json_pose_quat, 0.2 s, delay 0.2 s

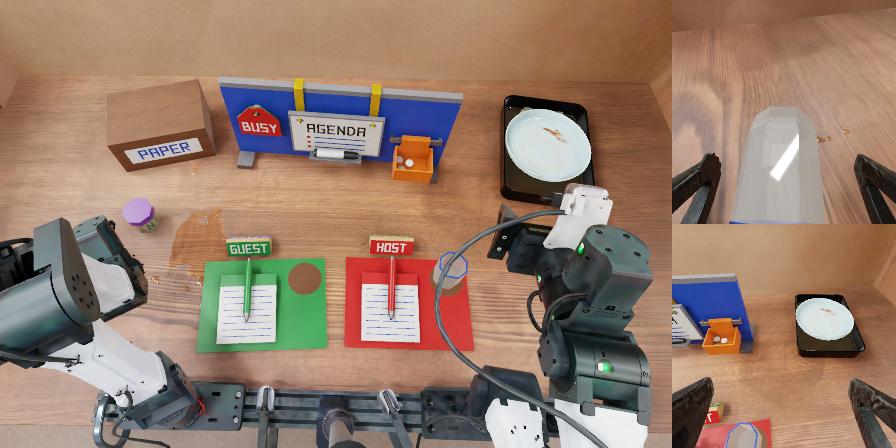R 233 -284 267, 90 -14 -42, -16 -99 -1, 94. L 241 501 37, 24 84 -48, 96 -27 1, 93. Camera -47 1 799, 45 0 -89, 1 -100 1
{"right": {"position": [0.233, -0.284, 0.267], "rotation": [0.038, 0.839, -0.070, 0.539], "gripper": 0.094}, "left": {"position": [0.241, 0.501, 0.037], "rotation": [0.304, -0.684, -0.521, -0.411], "gripper": 0.093}}

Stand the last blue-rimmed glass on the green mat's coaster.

{"right": {"rotation": [0.038, 0.839, -0.071, 0.539], "gripper": 0.095}, "left": {"position": [0.235, 0.496, 0.026], "rotation": [0.295, -0.697, -0.515, -0.402], "gripper": 0.094}}
